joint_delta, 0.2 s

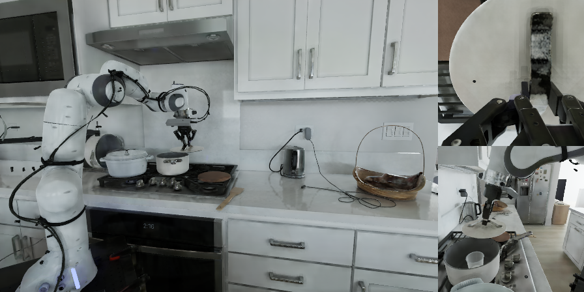R joints 1 9 30 -98 -3 121 -14, 578 336 229, 19 18 -97, -70 71 -1, 22. Camera 79 -820 398, 52 84 -14, 85 -53 -1

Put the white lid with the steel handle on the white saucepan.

R552516521519464485584479
